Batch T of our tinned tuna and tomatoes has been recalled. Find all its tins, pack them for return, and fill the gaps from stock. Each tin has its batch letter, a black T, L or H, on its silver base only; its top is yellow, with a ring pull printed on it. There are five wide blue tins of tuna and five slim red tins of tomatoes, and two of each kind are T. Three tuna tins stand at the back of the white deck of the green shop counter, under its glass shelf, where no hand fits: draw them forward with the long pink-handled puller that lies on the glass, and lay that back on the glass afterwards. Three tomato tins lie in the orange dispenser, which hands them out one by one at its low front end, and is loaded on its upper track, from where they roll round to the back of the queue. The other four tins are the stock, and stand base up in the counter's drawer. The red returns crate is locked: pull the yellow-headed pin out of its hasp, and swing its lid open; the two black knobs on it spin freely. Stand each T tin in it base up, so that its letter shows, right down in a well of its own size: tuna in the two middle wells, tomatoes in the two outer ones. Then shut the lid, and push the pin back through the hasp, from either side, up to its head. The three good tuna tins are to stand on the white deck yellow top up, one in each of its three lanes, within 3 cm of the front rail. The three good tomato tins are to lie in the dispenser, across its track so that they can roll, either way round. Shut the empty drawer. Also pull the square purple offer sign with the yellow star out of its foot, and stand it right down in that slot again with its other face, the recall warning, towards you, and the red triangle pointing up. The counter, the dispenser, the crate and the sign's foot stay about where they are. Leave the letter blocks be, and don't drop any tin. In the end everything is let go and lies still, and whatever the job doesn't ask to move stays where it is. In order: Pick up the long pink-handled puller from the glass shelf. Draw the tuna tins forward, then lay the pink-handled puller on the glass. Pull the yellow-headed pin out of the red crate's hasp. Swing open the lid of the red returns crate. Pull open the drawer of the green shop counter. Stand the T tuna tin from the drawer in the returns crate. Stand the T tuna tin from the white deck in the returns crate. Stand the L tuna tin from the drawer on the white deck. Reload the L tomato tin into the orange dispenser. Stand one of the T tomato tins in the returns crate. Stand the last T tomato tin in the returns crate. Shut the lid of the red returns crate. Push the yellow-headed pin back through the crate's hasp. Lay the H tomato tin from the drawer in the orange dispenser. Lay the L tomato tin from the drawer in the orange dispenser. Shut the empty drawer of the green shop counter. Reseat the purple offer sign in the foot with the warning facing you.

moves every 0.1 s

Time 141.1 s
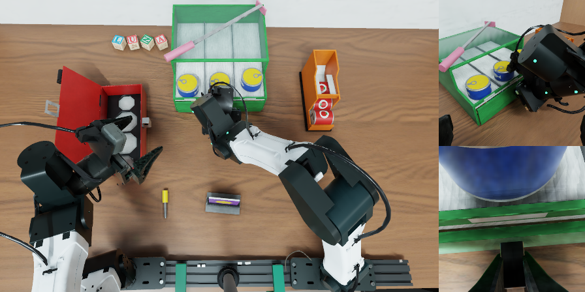C572 R505687336498572570600500503014 L466639299569521569571500429093

R503500452
R503500445
R503500444
R503500447
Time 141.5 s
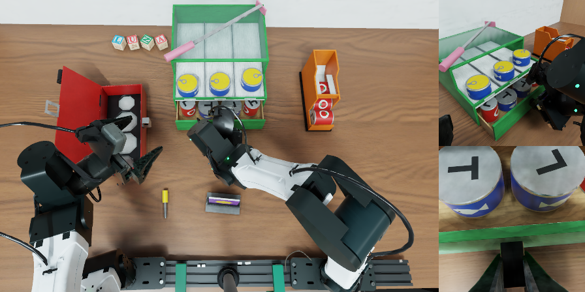C572 R506687319498571570600500503014 L466639299569521569571500429093

R503500450
R503499457
R503499463499500500490
R502499475
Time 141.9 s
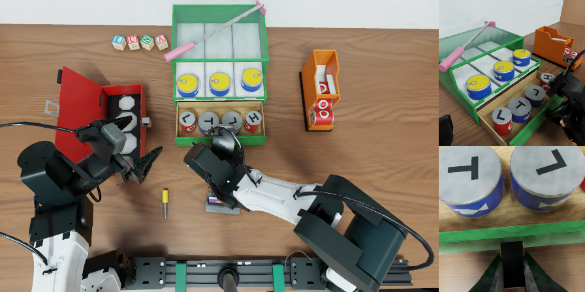C572 R506687308499571570600499503014 L466639299569521569571500429093

R502499484
R502499489
R502499490
R502499490
R502499490
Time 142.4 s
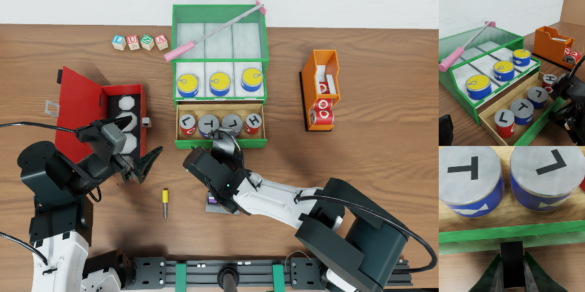C572 R506687306499571570600499503014 L466639299569521569571500429093

R502499492
R501499496
R501499498
hold
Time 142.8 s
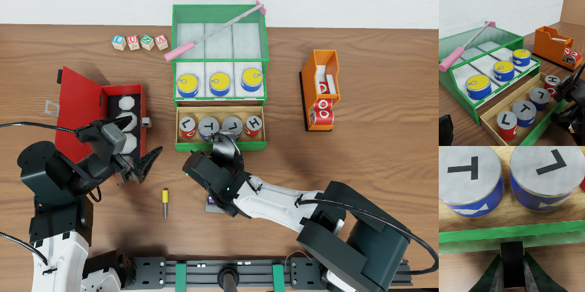C572 R506687305499571570600499503014 L466639299569521569571500429093

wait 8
R500498500500499501517
R500498500500499501517
R501499500500499500513
R499502502
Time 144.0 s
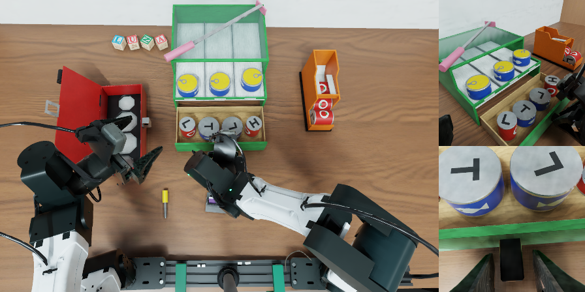C572 R506686304497572570600500504030 L466639299569521569571500429093

R502487500500500501500 L506502518496500510500
R505471498501500502500 L512504537492501520500
R515457501501499504500 L523519551487505533479
R524452505501497506500 L527536554484507541479
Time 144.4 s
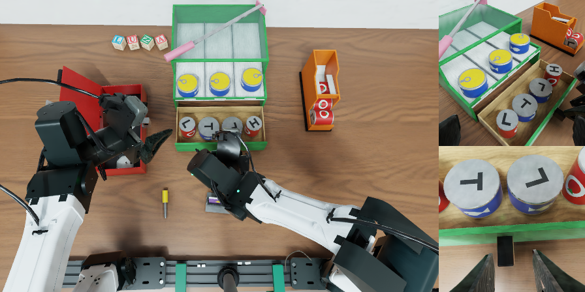C572 R509677303495572569600502506030 L474642310568545558565498424078

R539457513499489512500 L529549546486512547490
R549461519498480517500 L527551539489516549500
R550461512504471517540 L525551528491521549500
R542460500510463516540 L524549522492525548500
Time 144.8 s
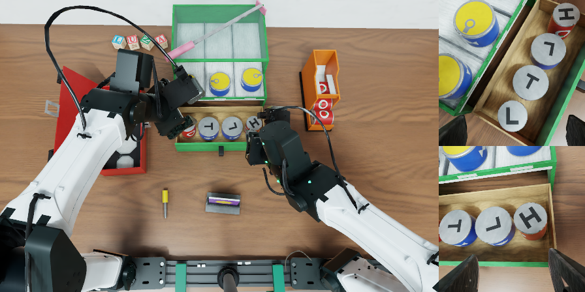C572 R530661309475566571597520515060 L487658321547583531546507411073

R535460486519459511540 L522547515493528546500
R531457480527457508525 L521545511494531544500
R524456472534458502513 L514532508497529540500
R519456466538460498500 L508519508499528535500
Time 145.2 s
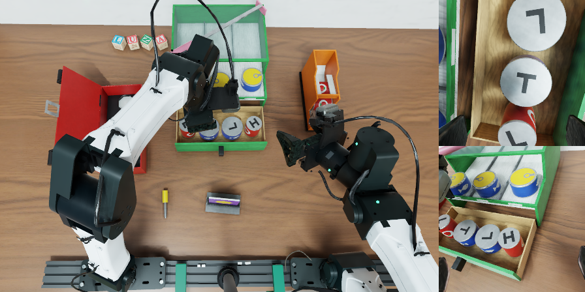C572 R548647306450542576586518548094 L496671323514598511512509401073

R514460466538465494500 L503515502499516520500
R513464469536471491500 L502520496498506508500
R497483477520477497500 L499518491496500503500
R483500485504481503500 L499517489495500502500
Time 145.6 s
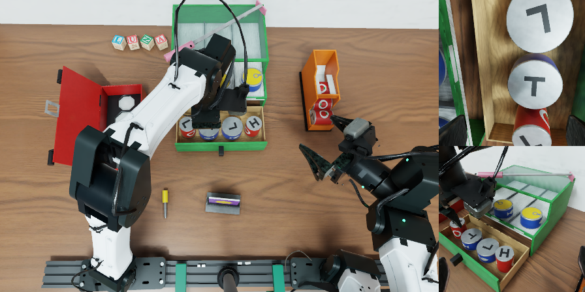C572 R554636300436522574575494566094 L498673326506599512502512401073

R483507491497486505500 L498517487494500503500
R491506496496492504500 L498517487494500503500
R495504498498495503500 L498517487494500503500
R496503499498497502500 L498516487494500503500
